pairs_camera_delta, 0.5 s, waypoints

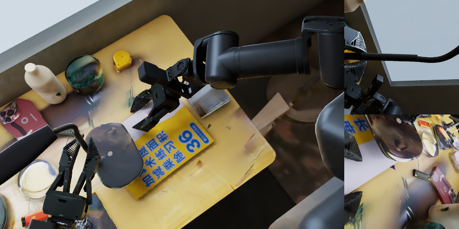R -115 16 982, -69 49 54, -17 -83 53, 55. L -187 56 711, 19 -93 33, 98 20 1, 15. Camera 954, 0 -31 -95

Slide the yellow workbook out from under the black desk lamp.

R: position x=+44 y=+47 z=-10 rotation rx=-0.3 ry=-1.6 rz=-6.7 grip=-1 | L: position x=+0 y=+0 z=+0 rotation rx=-0.1 ry=+0.1 rz=+0.0 grip=-15
